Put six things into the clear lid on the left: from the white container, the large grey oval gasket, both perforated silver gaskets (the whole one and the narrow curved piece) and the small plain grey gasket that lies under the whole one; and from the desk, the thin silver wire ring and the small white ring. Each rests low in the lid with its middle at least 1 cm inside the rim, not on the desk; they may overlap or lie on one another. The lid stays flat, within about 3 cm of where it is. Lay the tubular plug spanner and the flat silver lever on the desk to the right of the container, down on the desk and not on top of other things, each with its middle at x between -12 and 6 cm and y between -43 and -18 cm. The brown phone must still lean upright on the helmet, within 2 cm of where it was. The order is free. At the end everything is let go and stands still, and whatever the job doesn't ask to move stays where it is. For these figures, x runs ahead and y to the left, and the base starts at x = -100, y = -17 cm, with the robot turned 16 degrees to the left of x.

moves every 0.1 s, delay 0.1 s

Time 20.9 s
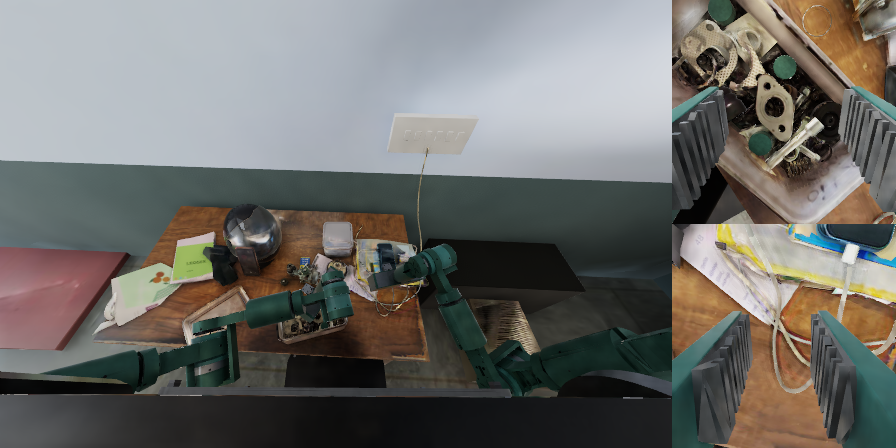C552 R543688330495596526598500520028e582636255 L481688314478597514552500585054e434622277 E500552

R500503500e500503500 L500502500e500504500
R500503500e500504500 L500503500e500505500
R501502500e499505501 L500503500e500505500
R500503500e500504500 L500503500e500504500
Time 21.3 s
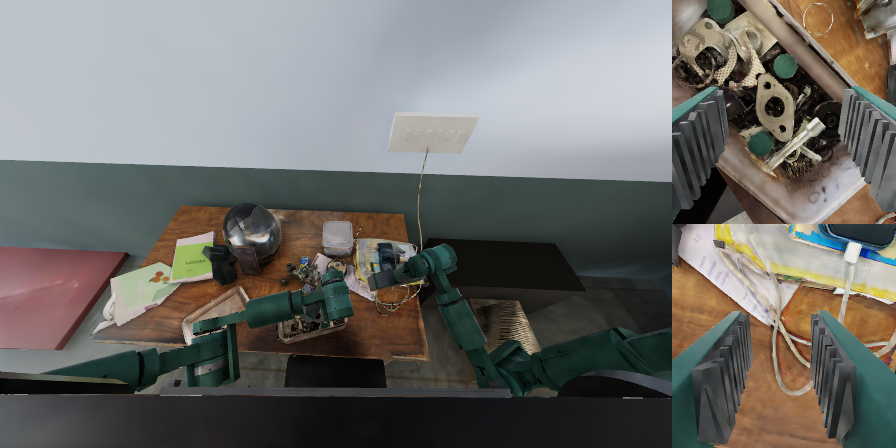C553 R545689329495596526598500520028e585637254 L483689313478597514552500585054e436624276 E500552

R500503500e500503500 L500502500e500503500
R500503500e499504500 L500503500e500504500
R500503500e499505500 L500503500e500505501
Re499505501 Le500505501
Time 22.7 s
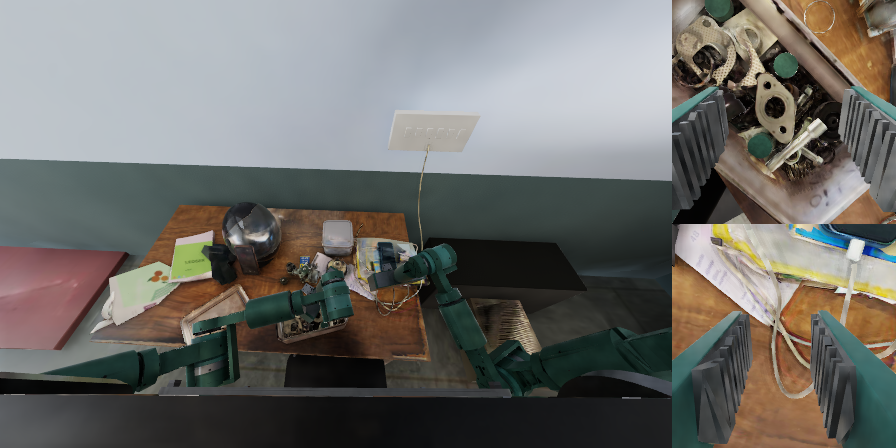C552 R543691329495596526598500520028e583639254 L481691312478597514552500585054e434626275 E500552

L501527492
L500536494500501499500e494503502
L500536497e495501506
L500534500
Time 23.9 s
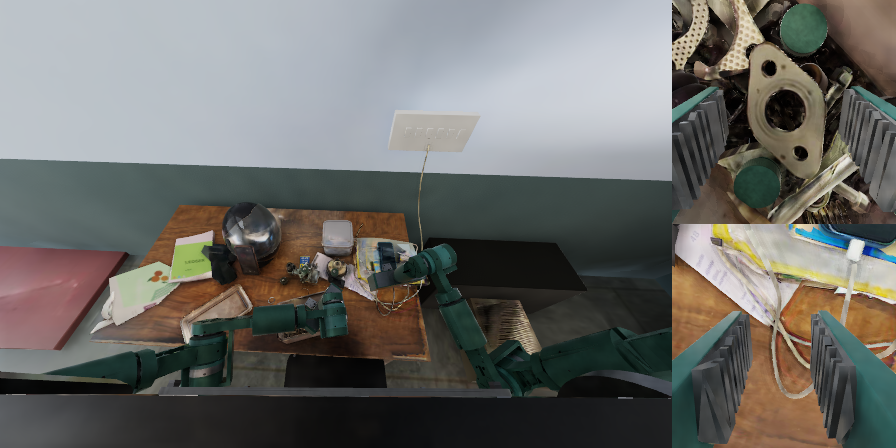C552 R543691329495596526598500520028e583639254 L482713309479597514554499584054e433626275 E500552

hold
hold
L499502501
L499503501500500501500
L498503501
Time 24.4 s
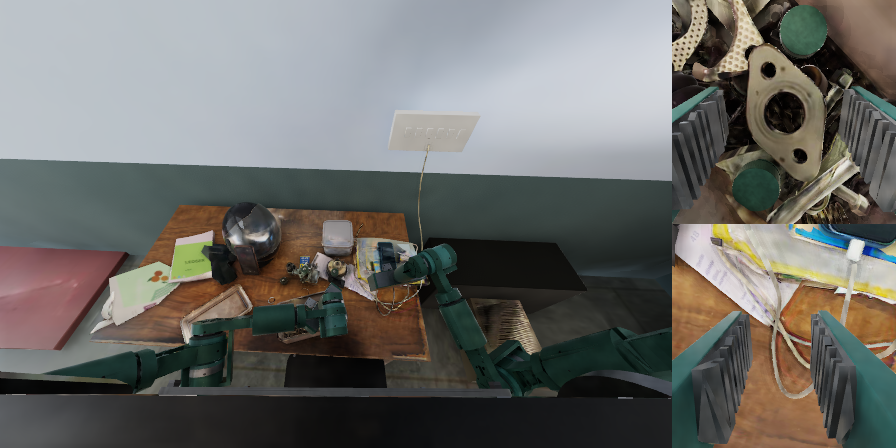C552 R543691329495596526598500520028e583639254 L481714310479597514554499584054e433626275 E500552

L499503502500499501500
L499504501e499497510
L500504500e497498511
L499504501
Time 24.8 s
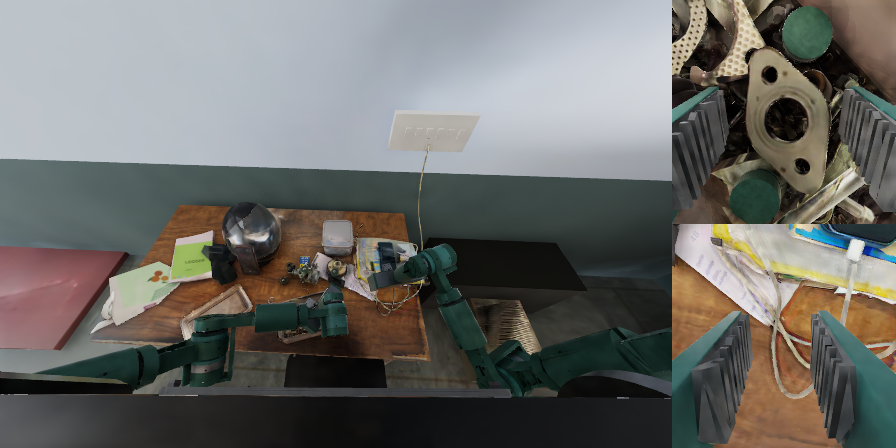C552 R543691329495596526598500520028e583639254 L481715310478596514553500585054e434625277 E500552

L500502500
L500502500
L500504500
L500504500e499498508
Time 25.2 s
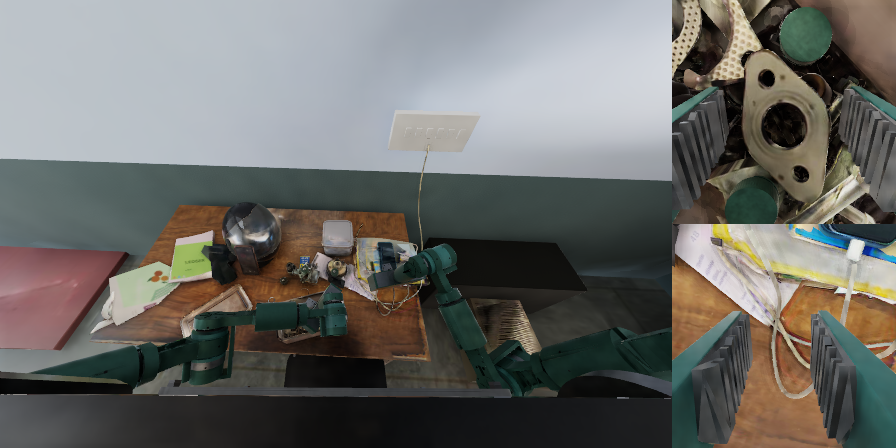C552 R543691329495596526598500520028e583639254 L480716310477596514553500585054e434625278 E500552

L500503500e497497510
L500502501
hold
L500501500
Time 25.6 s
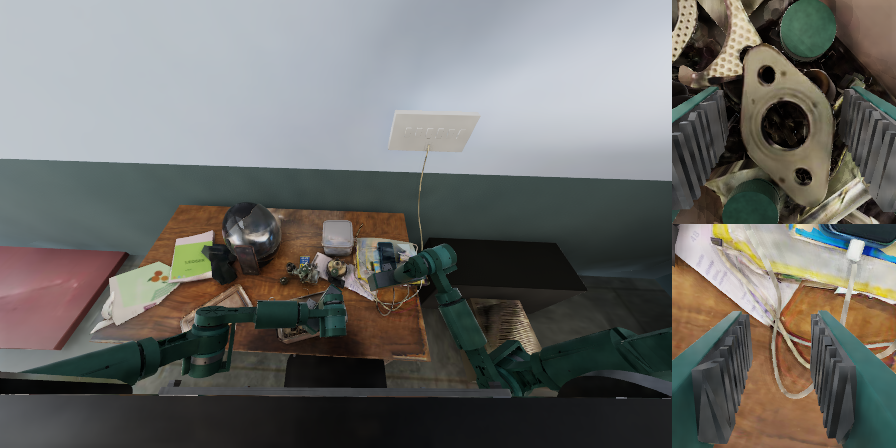C552 R543691329495596526598500520028e583639254 L481717310478596514553500585054e434624280 E500552

L500502500
L500502500
L500502500e498498507
L500503500e498498508
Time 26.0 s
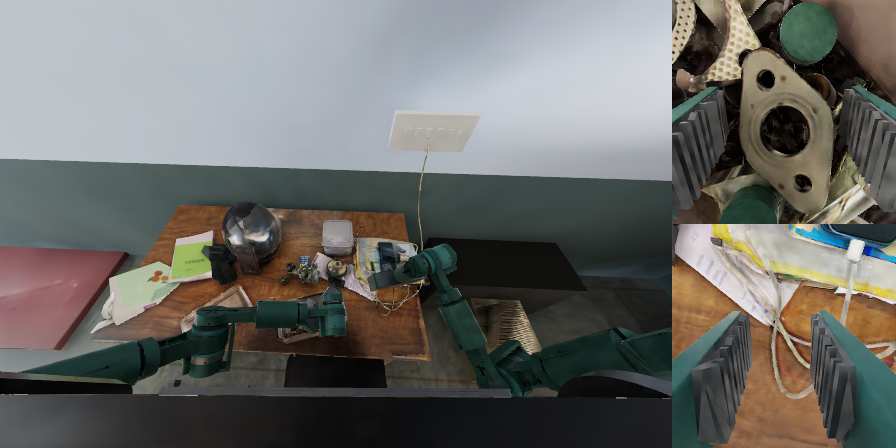C552 R543691329495596526598500520028e583639254 L480718310477596514553500585054e434624280 E500552

L500502501
L500502501
L500502500
L500502500
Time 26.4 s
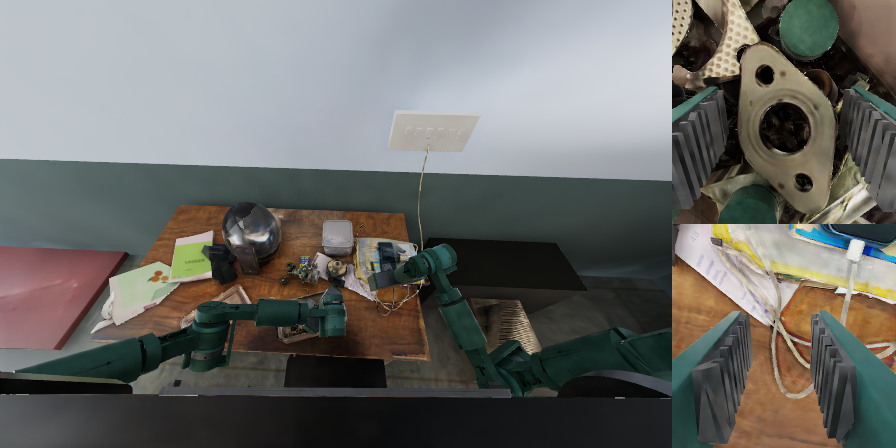C552 R543691329495596526598500520028e583639254 L481719310477596514553500585054e434623282 E500552

L500500500
hold
hold
hold
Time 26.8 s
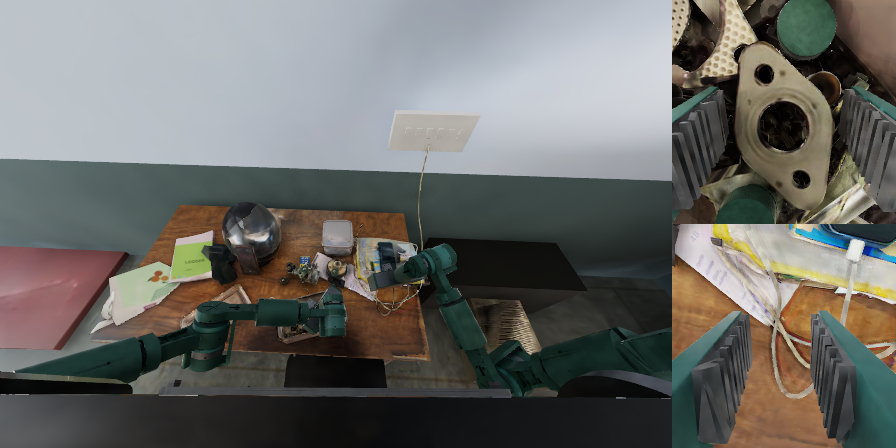C552 R543691329495596526598500520028e583639254 L481719310478596514553500585054e434623282 E500552

L500501500
L500502500
L500501500500500500481
L500501500500500500481
L500501500500500500490
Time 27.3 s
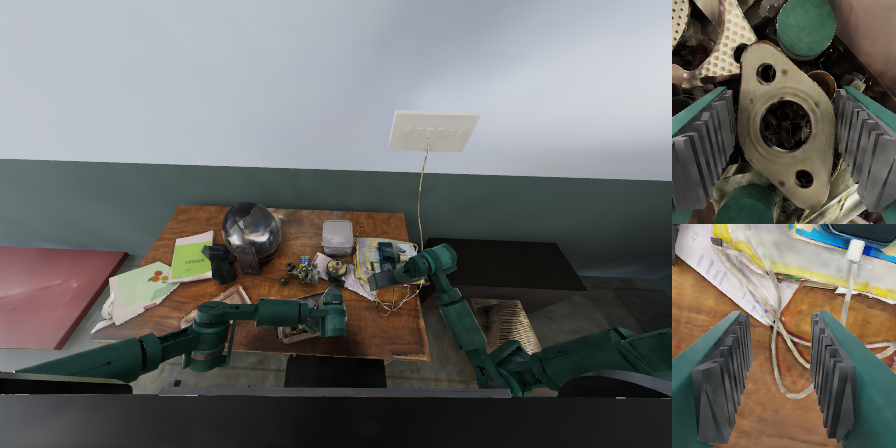C552 R543691329495596526598500520028e583639254 L481719310478596514553500585047e434623282 E500552

L500500500500500500490
L500501500500500500490
hold
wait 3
L500489500
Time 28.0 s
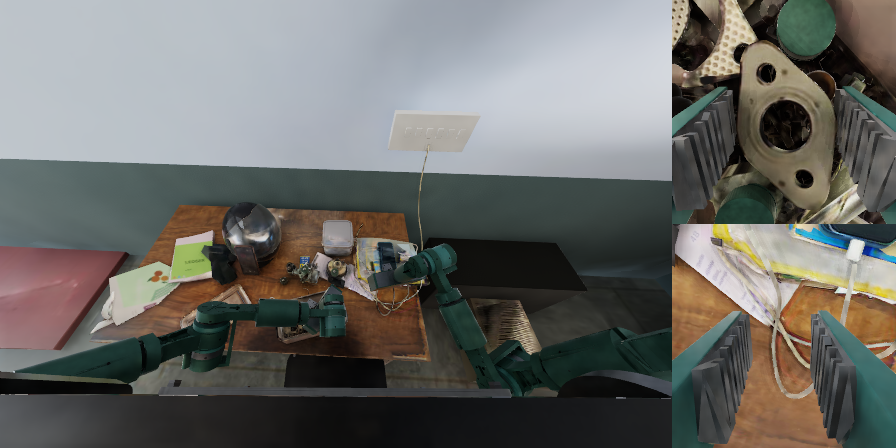C552 R543691329495596526598500520028e583639254 L481719310478596514553500585046e435623281 E500552

L500478500
L498467501
L497460501
L490468501500501500490
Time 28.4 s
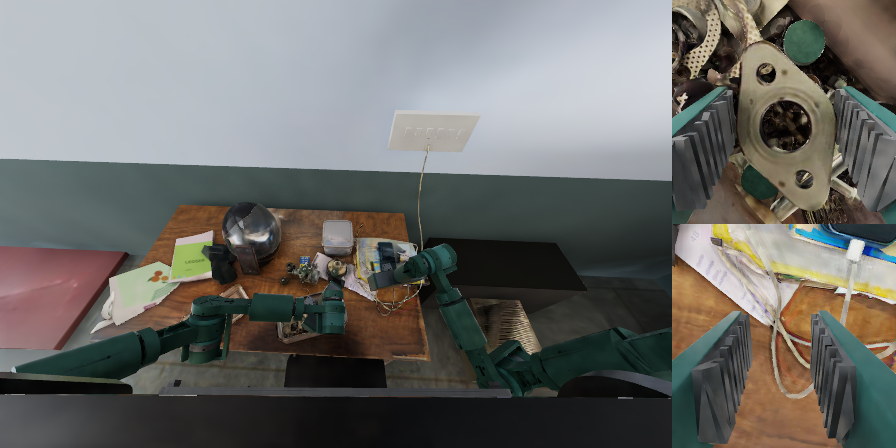C552 R543691329495596526598500520028e583639254 L481708309478596514553500585046e430623286 E500552

L484477500
L471488499500503500490
L459495499500505500490
L448498497500506501490
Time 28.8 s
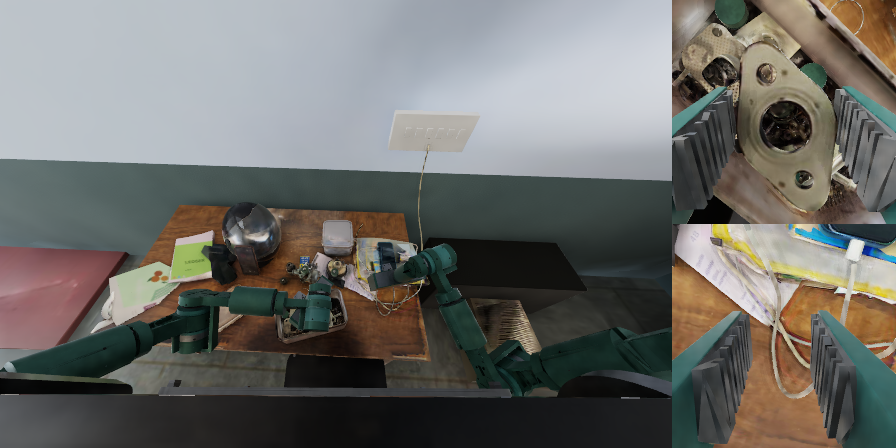C552 R543691329495596526598500520028e583639254 L472699309479597515557500583046e418626289 E500552

L441500496501506501490e442519489
L438502496500506500490e439517484
L438503495500506500490
L446504497500505501490
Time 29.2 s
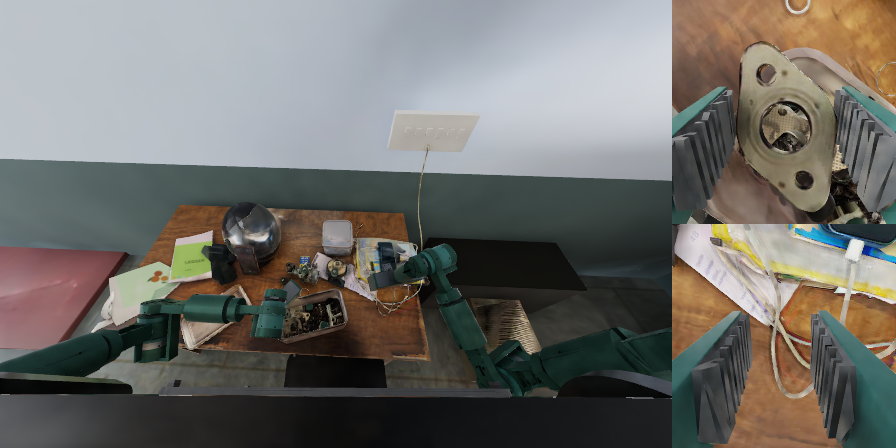C552 R543691329495596526598500520028e583639254 L447699307480597517564500576046e394632287 E500552

L454505497500504501490
L458506497500504500490
L460507498500504500490
L453510497500505500490e452494481
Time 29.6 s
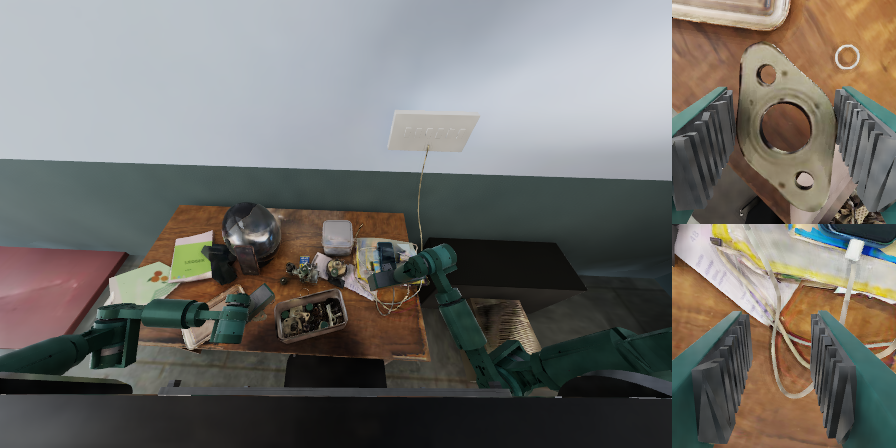C552 R543691329495596526598500520028e583639254 L427700306481596518570500572046e372631283 E500552

L444514496500506501490e445490475
L440517496500505501490
L441517495500505500490
L439517496500506500490
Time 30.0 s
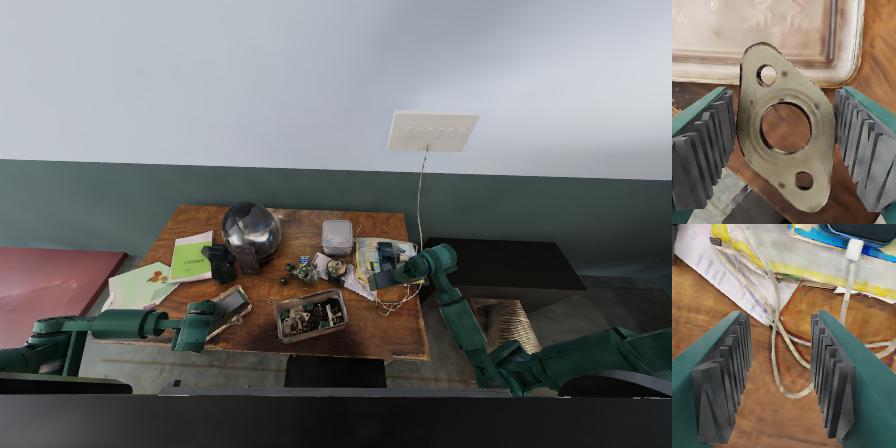C552 R543691329495596526598500520028e583639254 L408706305482596520575500566046e353627276 E500552

L440517496500507501490
L444516495500506501490e461473476
L447515495500505501490e467475476
L459515496500504500490
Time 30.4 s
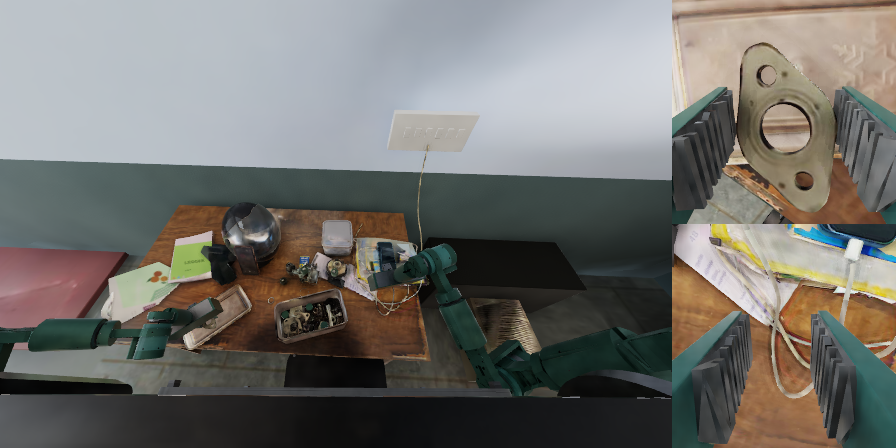C552 R543691329495596526598500520028e583639254 L381714303485596522582500558046e332614267 E500552

L472516497
L485518499500501500490
L493520500
L498512500500501500514
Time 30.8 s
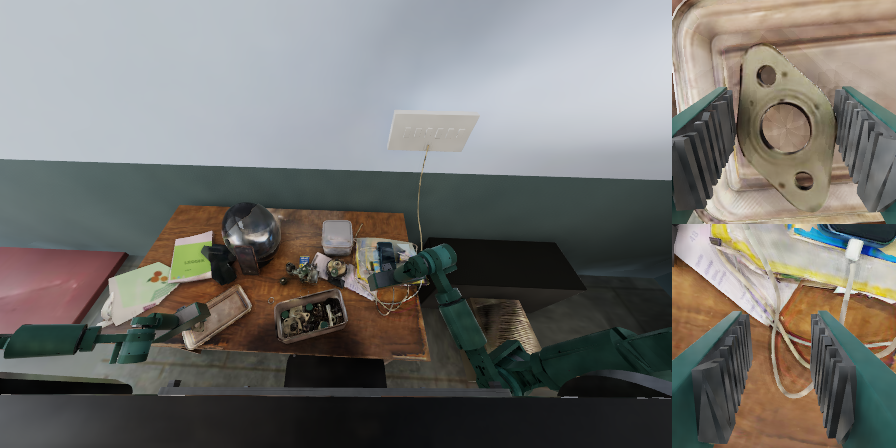C552 R543691329495596526598500520028e583639254 L370721303485596522583500555046e326609264 E500552

L500502500500501500511
L500500500501500500505
hold
hold
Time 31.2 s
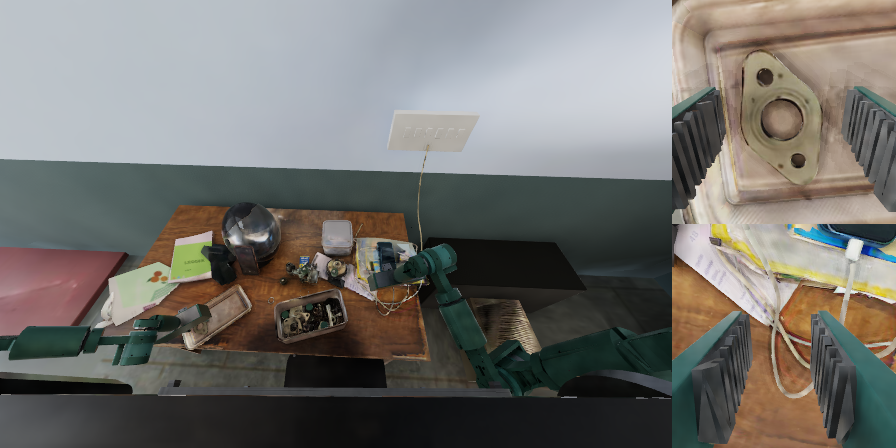C552 R543691329495596526598500520028e583639254 L369723303485596523584500554057e327610263 E500552

hold
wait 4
L502490500
L503481500500501500500
L512482501499503500515
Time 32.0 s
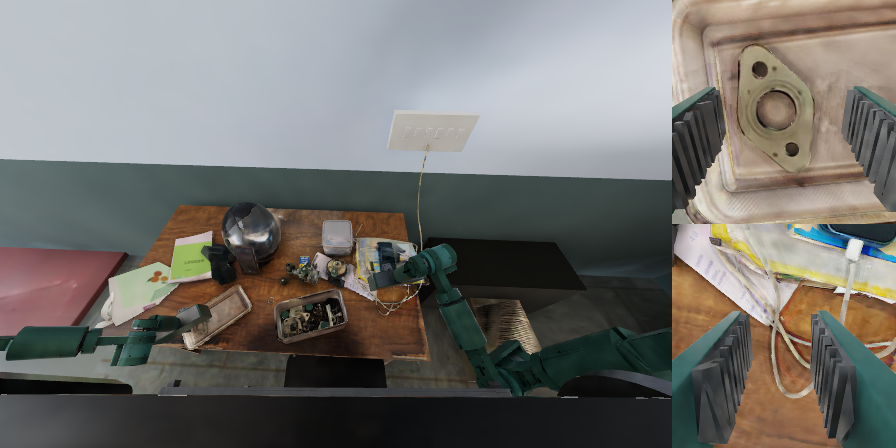C552 R543691329495596526598500520028e583639254 L371721302486596523584499554057e327610263 E500552

L520485502499505500515
L534486504500508500508
L545487504500511500500
L552485505500512499500
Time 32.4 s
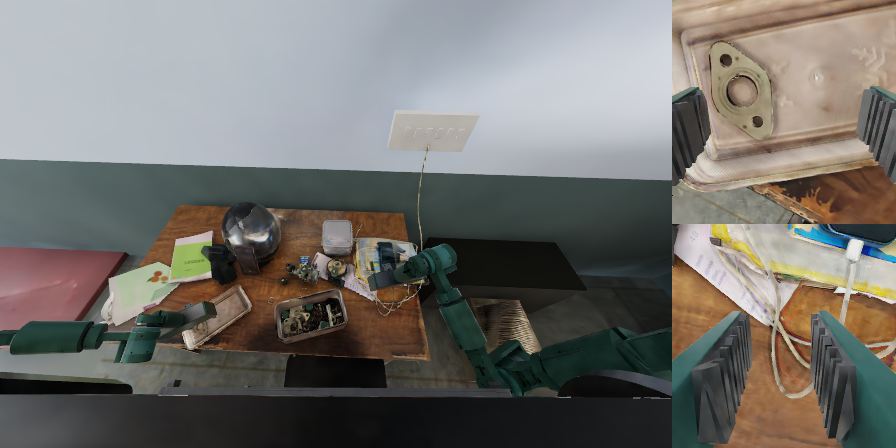C552 R543691329495596526598500520028e583639254 L381713304487596523589501546072e330612266 E500552

L555484505500512499500e530526508
L556484506500513499500e534527508
L556485504500513499500
L556485505500513499500
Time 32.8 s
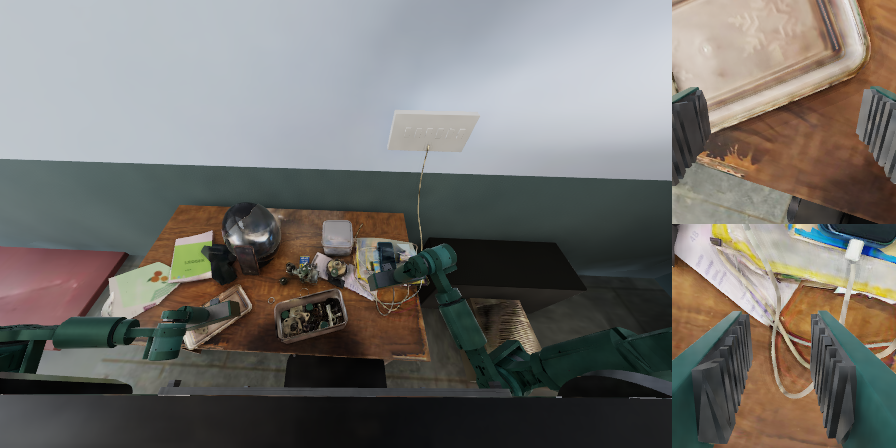C552 R543691329495596526598500520028e583639254 L401707305492597525595500530072e340621271 E500552

L557485505499513499500
L558487506500513499500
L557489506500513499500e546516512
L559493506500513499500e548514510
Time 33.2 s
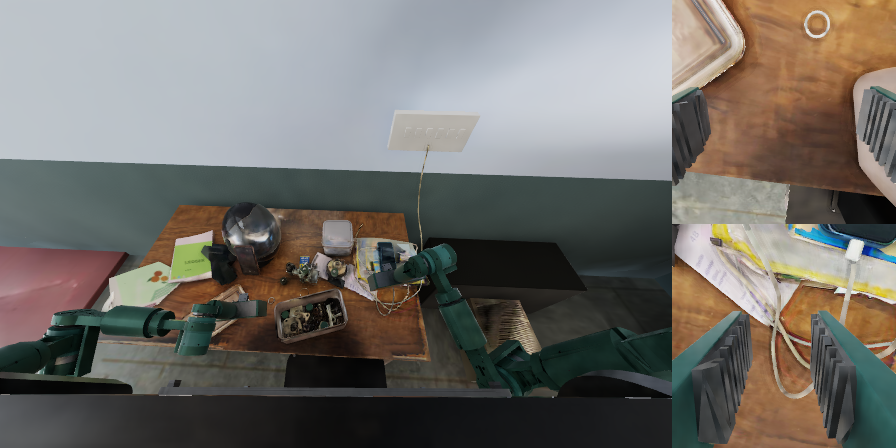C552 R543691329495596526598500520028e583639254 L426701307499597525599499510072e358628280 E500552

L560496504499513499500
L558498504499514499500
L557499506500513499500
L545508504500510499500e537503505
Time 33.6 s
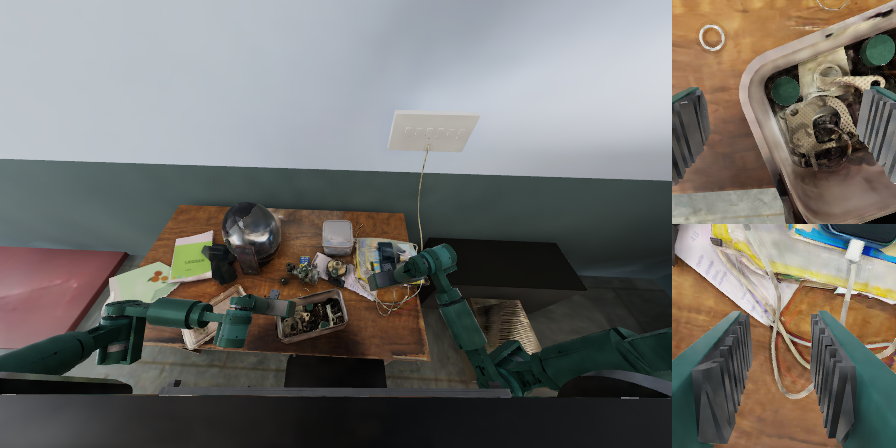C552 R543691329495596526598500520028e583639254 L453699309505597524599498487072e380631286 E500552

L535517503500508499500e527503498
L520530501500504500500
L508539500
L502532499
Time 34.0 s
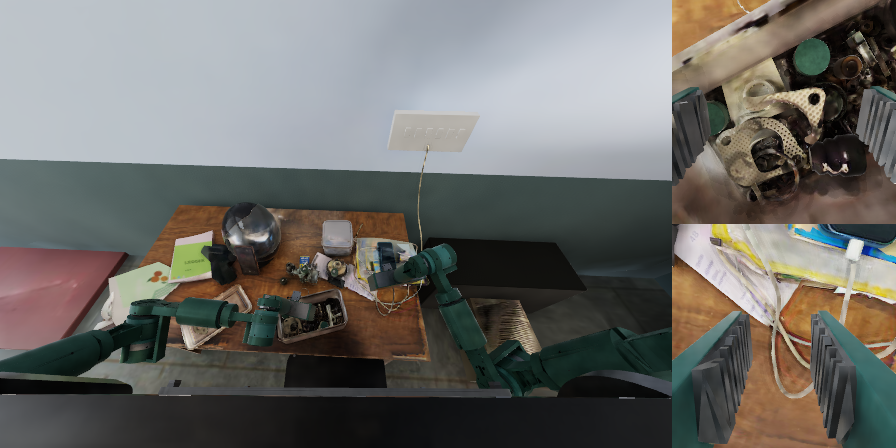C552 R543691329495596526598500520028e583639254 L466708310508597523597497478072e391632287 E500552

L501522500
L501511500
L501502499
hold
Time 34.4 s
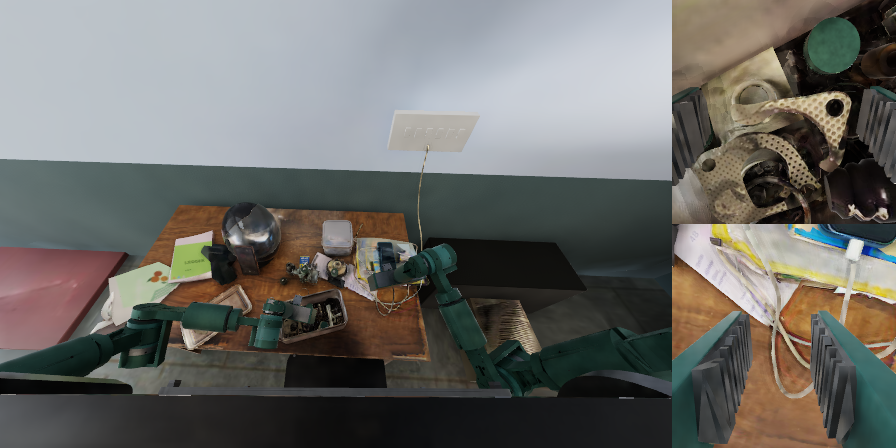C552 R543691329495596526598500520028e582639254 L466717311507597523598498478072e392633285 E500552

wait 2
L501501499500502500500
L502502498
L502502497500501499500
L501503498
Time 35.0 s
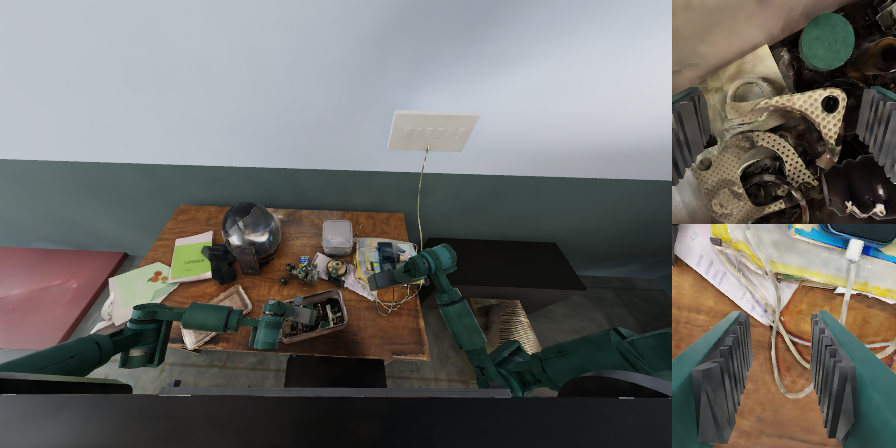C552 R543691329495596526598500520028e583639254 L467717310508597523597498476072e392633285 E500552

L500504500
L500503500
L500502500
L500502500
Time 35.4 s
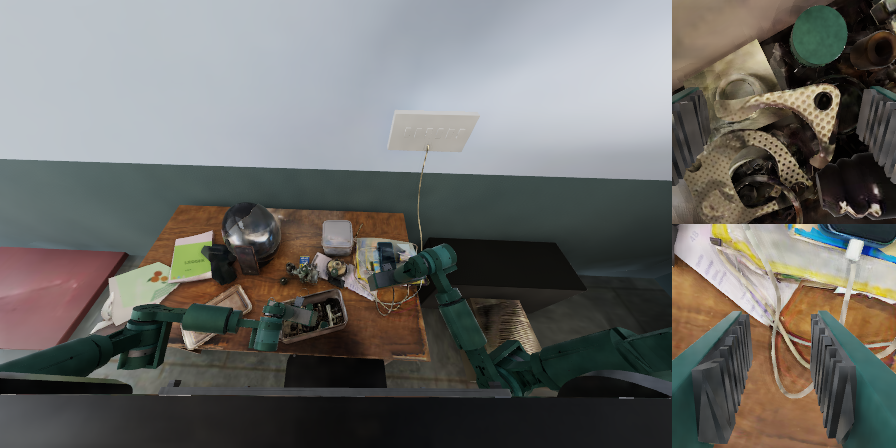C552 R543691329495596526598500520028e583639254 L467718309509597523597497476072e392634284 E500552

L500502500
L500502499
L500502499
L501502500
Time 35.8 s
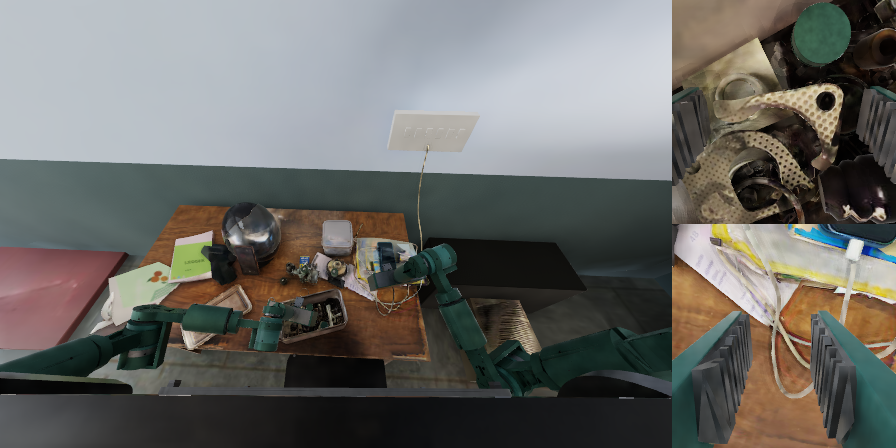C552 R543691329495596526598500520028e582639254 L467718309509597523597497476072e392634284 E500552

L501502500
L500502500
L500502500
L500502500
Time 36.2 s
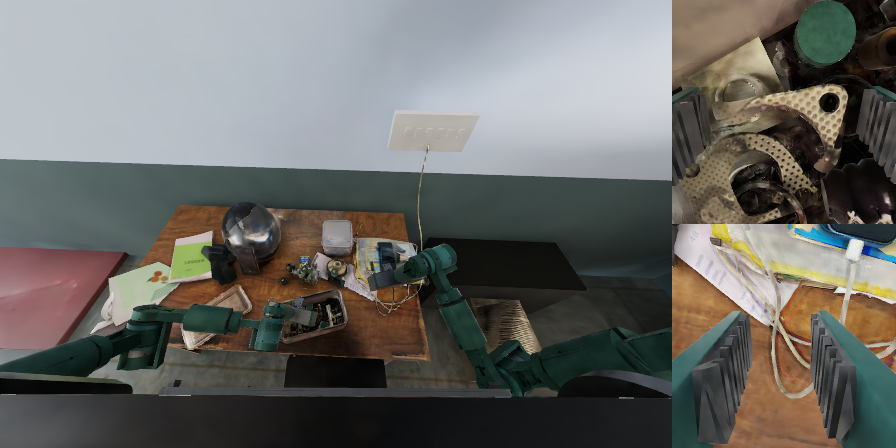C552 R543691329495596526598500520028e582639254 L467719310509597523597497476072e392634284 E500552

L500502500
L500502500
L500500500
hold
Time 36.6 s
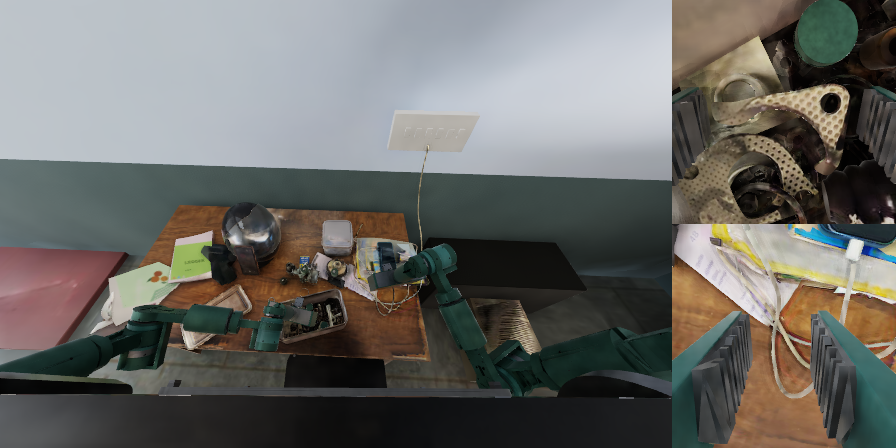C552 R543691329495596526598500520028e583639254 L467719310509597523597497476072e392634284 E500552

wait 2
L500502500
L500502500
L500501500500500500481
L500501500500500500481
L500501499500500500489
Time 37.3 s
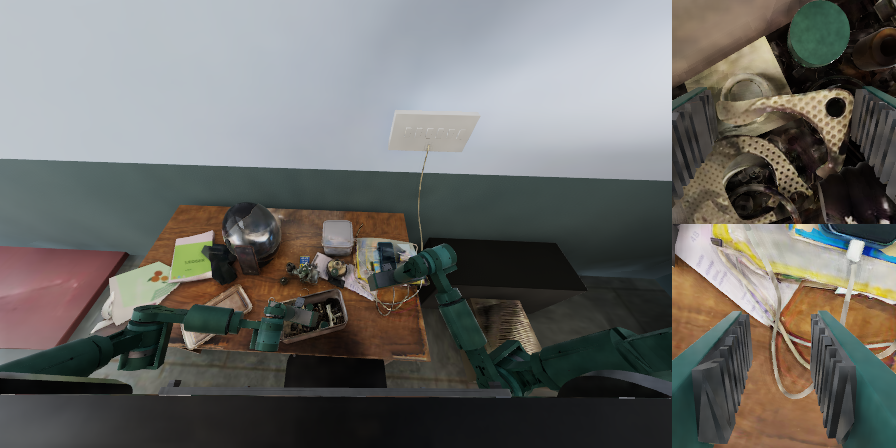C552 R543691329495596526598500520028e582639254 L468719310510597523597496475065e392634284 E500552

L500500500500500500489
L500500500500500500489
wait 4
L499490500
L499479500
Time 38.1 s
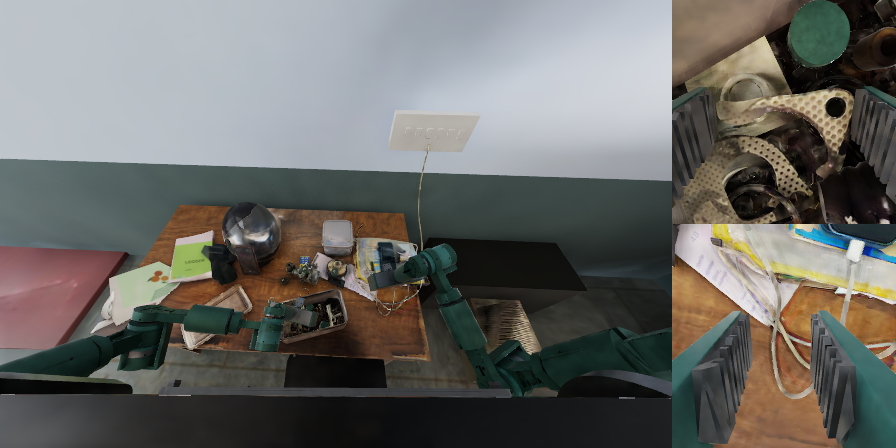C552 R543691329495596526598500520028e582639254 L468719310510597524597496475065e392634284 E500552

L499468499
L499460500
L496467501500499500490
L491477501
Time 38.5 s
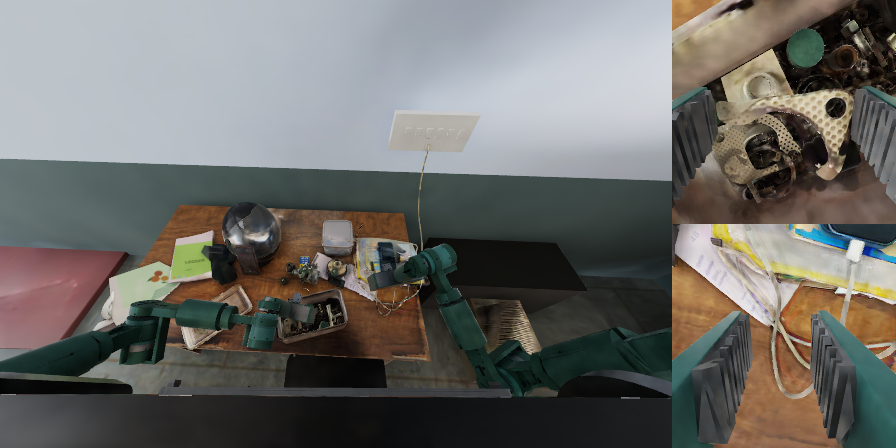C552 R543691329495596526598500520028e583639254 L467707309509597523597497475065e391633286 E500552

L485485500500498500490e489502495
L481490500500497500490e485503492
L469495500500495500490
L458498500500494500490
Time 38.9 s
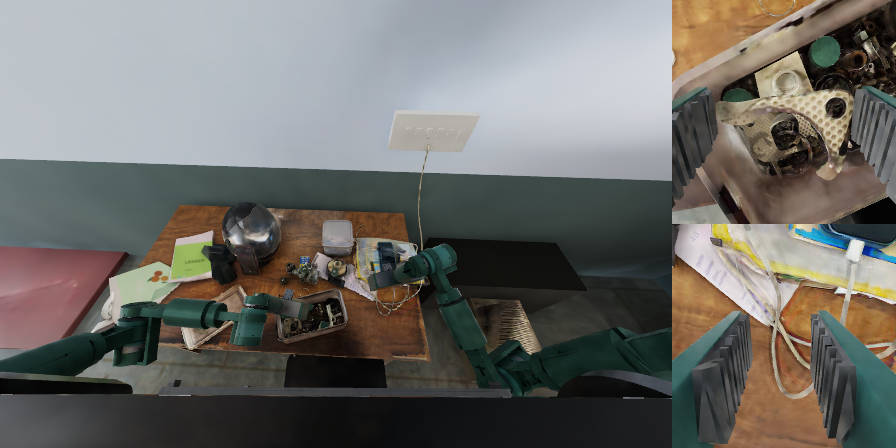C552 R543691329495596526598500520028e583639254 L462699309509597523598496478065e386633286 E500552

L447500500500493501490
L442502500500492501490
L440506500500492500490e450494474
L440510500500492500490e451491471
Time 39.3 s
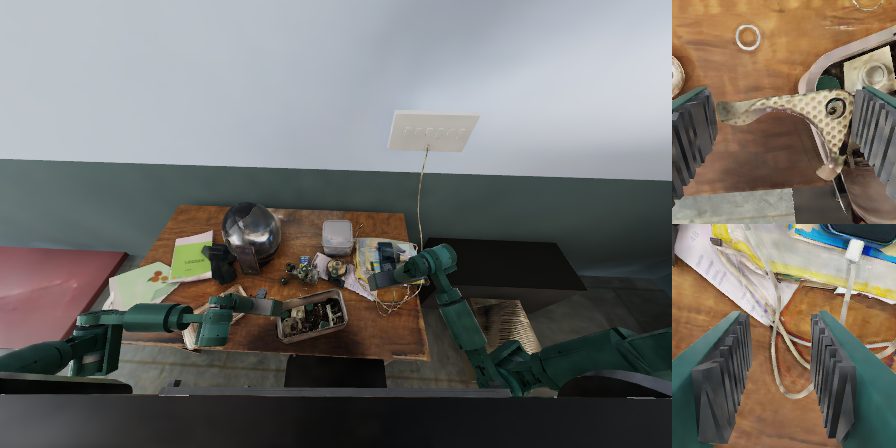C552 R543691329495596526598500520028e583639254 L437699310506597525599497490065e365630279 E500552

L441514498499492501490
L441517499499492501490
L443519499500492500490
L443521499500492500490e465482472
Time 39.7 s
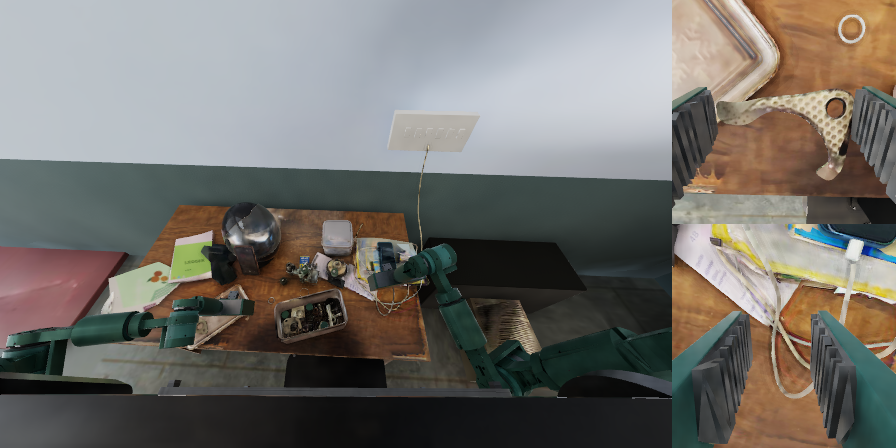C552 R543691329495596526598500520028e583639254 L413705310503597524600496502065e345625269 E500552

L443521499500492501490e470482474
L446520498500492501490
L453518498500494501490
L462515499500495500490
